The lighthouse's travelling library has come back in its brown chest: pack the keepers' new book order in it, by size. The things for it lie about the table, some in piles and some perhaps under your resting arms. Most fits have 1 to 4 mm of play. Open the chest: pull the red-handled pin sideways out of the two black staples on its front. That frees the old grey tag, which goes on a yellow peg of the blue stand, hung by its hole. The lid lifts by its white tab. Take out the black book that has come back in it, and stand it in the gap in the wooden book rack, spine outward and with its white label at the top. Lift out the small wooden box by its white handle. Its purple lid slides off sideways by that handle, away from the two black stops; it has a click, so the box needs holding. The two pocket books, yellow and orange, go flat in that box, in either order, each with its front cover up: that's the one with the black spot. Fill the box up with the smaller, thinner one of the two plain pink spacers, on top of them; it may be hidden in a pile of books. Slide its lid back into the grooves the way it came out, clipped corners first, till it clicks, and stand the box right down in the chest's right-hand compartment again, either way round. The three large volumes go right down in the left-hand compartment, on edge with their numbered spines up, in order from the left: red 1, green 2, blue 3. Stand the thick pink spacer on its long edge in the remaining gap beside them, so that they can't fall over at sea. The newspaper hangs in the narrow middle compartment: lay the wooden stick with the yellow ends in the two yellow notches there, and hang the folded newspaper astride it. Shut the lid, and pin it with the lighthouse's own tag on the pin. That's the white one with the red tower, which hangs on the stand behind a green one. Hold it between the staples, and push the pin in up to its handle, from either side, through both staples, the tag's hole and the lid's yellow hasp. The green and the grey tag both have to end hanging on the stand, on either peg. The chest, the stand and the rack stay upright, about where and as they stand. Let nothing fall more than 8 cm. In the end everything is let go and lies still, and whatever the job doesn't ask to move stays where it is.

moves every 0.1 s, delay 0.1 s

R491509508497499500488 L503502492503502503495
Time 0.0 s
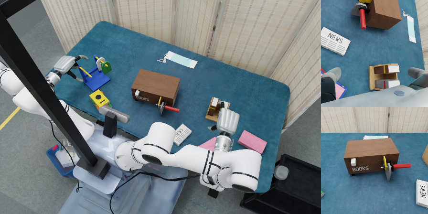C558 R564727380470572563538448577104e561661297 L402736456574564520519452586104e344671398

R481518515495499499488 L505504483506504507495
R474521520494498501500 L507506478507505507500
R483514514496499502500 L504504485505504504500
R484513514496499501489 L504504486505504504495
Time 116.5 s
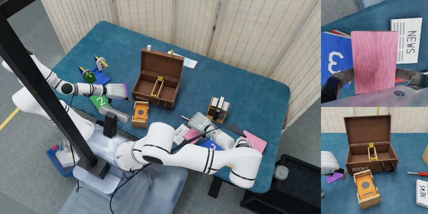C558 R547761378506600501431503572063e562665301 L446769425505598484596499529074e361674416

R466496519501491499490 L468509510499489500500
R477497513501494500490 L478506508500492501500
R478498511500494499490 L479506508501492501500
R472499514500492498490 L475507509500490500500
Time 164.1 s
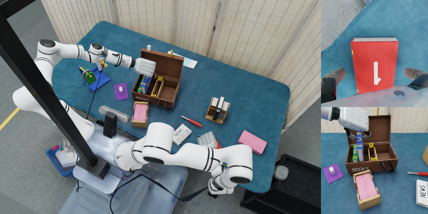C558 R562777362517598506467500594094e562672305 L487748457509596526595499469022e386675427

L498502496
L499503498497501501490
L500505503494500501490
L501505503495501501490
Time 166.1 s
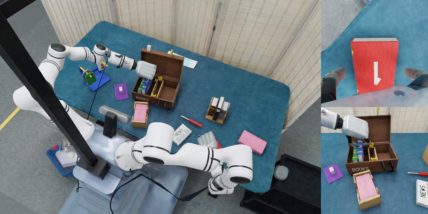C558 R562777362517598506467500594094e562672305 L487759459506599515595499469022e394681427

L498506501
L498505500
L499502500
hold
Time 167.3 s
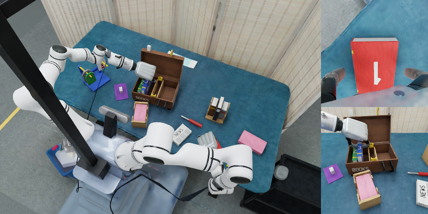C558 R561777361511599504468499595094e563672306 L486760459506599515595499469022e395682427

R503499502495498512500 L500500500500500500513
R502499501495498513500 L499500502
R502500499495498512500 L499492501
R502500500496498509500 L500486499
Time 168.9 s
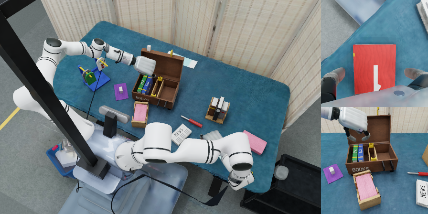C558 R562777362484598494466500594094e563672315 L486750459506599515595499469027e392674428

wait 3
R499505500
R498511500
R497513499
R498512498
R499510499
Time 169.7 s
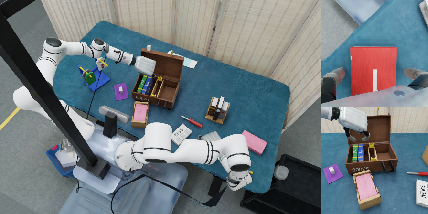C558 R560781362483598494466500594094e563676315 L486750459506599515595499469027e392674428

R500509500
R501506500
R501504500
R501502500500501500460
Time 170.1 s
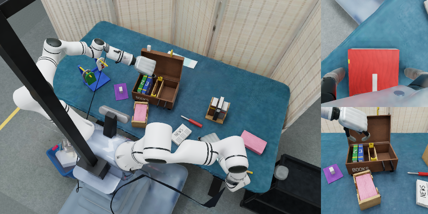C558 R560784362484598494465500594094e562678315 L486750459506599515595499469027e392674428

R500501500500501500460
R501500500500501500460
R501500499500501500460
R501500499500501500460
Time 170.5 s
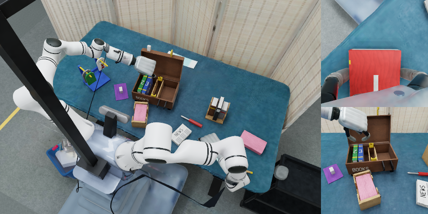C558 R560784362484598494466500594075e562678315 L486750459506599515595499469027e392674428

R501500499500501500460
R501486501 L502495499499507496505
R500471502501501501490 L505489498497514492505
R499464511504505505490 L499486502499512489506
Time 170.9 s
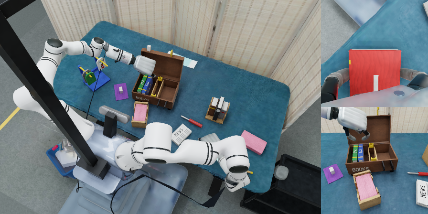C558 R560779361483598494467500594075e563675314 L487748459512598513592494460029e394677428

R496466518507508509490 L492485505501509487506
R496474517506507508490 L489490506501505490505
R496475517506507508490 L483492509503500490505
R495472518507509510490 L478489512505497487505
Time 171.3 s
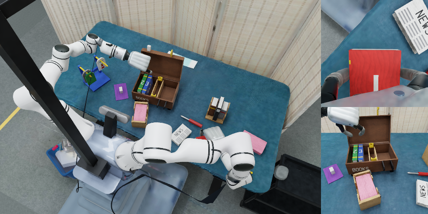C558 R558768367471596503478490597075e564668313 L483742462529594515585482451032e396683426

R497476516507507508490 L477494512503496490500
R496477516506507508490 L482492507504494490505
R494473520506510510490 L484490502505493487505
R495476518506508508490 L484493501503494490500
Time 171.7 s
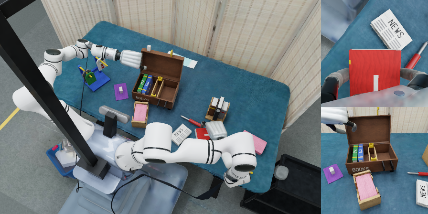C558 R556758375460590516492479597075e564665312 L475739465542587525585471456035e385687423

R494479518505508507490 L491491493503493491505
R492478522504510509490 L495488483504491490505
R493480521503509508490 L495491483502492491500
R491483523502509508490 L499491479502491492505
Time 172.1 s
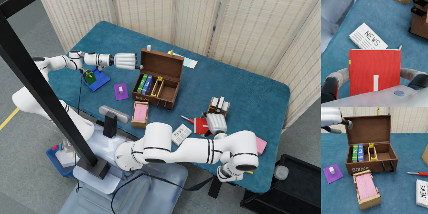C558 R554750382453584526507474596075e564661312 L472736461550580534585463463036e371692415

R489483526502510508490 L505489471502490491505
R488482527502509508490 L506489468501491491500
R488485526500509508490 L507490471501491492505
R487487527499509508490 L508490469501491493505
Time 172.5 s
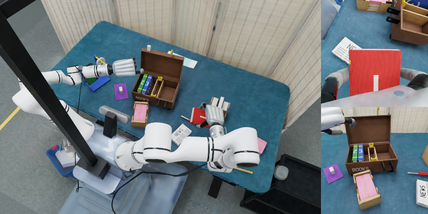C558 R550744392449579534523475594075e564659314 L474731449553572544585454472039e362701401

R485486528500510508490 L509490466500491492500e498533449
R490490519500506505490 L505494478499494495500e501523464
R489492519499506506490 L505493481501493495505
R488493524498508506490 L507491474502491494505
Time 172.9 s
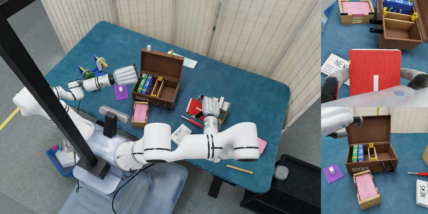C558 R547741400447575539536479591075e564657318 L477728439554567551583448480040e362711385

R482489531498509508490 L511490464501491492500
R487492520499506506490 L506494479500494495500
R487492522499506506490 L502498493499498498500
R486494527497509506490
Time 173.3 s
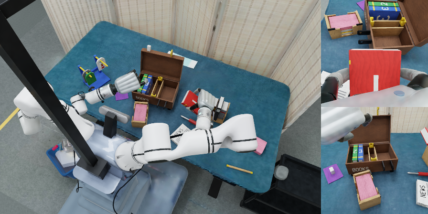C558 R542739409445572542546484588075e563657325 L480726429554563556581443486041e364717372

R480490532497509507490
R478491530496509508490
R478491530495509509490 Le497498506
R477491529496508508490 Le497497507
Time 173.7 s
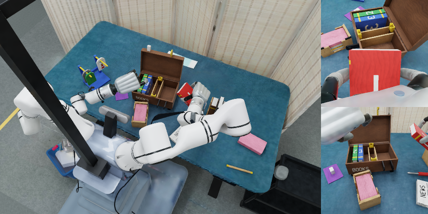C558 R534736421443569545560498580075e560656339 L479725430554562557581443486041e364717372

R476491529495507508490
R474492528494507509490
R474491526495506509490
R471492523494504509490
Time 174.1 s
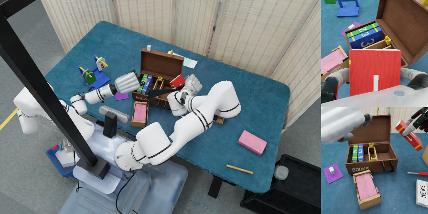C558 R525734432439565546567512573075e553651352 L479726429554563556581443486041e364716373

R470493521492504509490
R470492521493504509490
R468492518493502510490
R466494515492501511490
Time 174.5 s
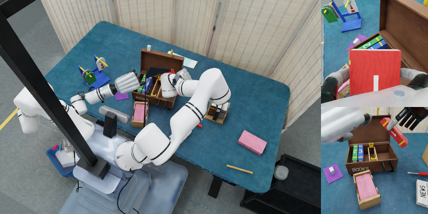C558 R514732439434563541569528567075e545647360 L479726430554563556581443486041e363716373

R467493514493501511490 Le497497507
R466493513493501511490 Le497497507
R467494511492500510490
R469494509493500510490
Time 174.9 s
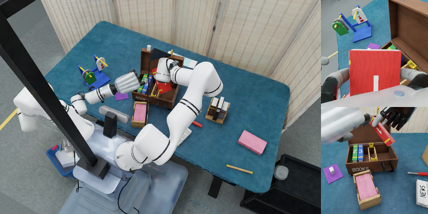C558 R501730443425557534563546562075e540645365 L480726429554563555581443486041e363715375

R481495507496501507490
R485497505497500505490
R484498505497500505490
R483497505497500505490
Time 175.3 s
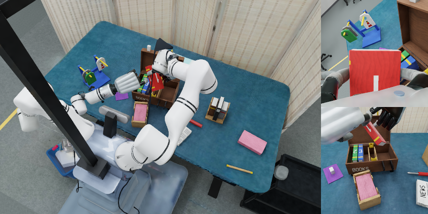C558 R494729446420552531559555559075e537646367 L479726430554563556581443486041e363715375

R487497504497500504490
R490497504498500503490
R491498503498500503490 Le498497506
R491498503498500502490 Le498497507
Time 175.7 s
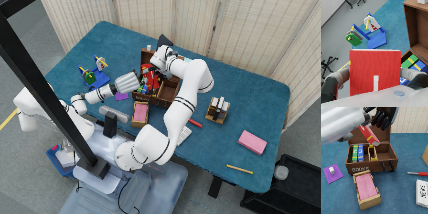C558 R489729447418549529556560557075e535647369 L479726430554563557581443486041e363715375

R492498503498500502490
R491498503498500503490
R494499502
R496499501
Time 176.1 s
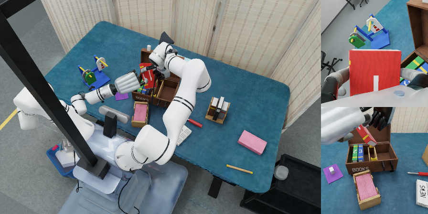C558 R487728448417547528554563555075e534648370 L479726429554563556581443486041e362715376

R498499500
hold
hold
hold
